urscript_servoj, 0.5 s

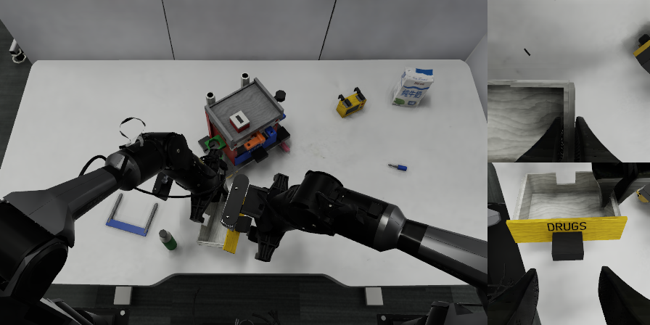R joints 60 88 -65 0 50 -20, 186 -3 172, 15 33 -93, 97 -23 8, 44. L joints -32 98 -59 -28 45 -85, 257 64 100, -1 -40 -92, 97 -22 8, 7. Camera -14 16 840, 43 1 -90, 2 -100 0
servoj([1.0387, 1.5364, -1.1278, -0.0068, 0.8709, -0.3406]) # right
rq_move(142) # right
servoj([-0.5505, 1.7079, -1.0309, -0.4968, 0.7939, -1.4836]) # left
rq_move(237) # left

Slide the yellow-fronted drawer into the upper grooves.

rq_move(141) # right
servoj([-0.5511, 1.7075, -1.0444, -0.5097, 0.8100, -1.4740]) # left
rq_move(255) # left
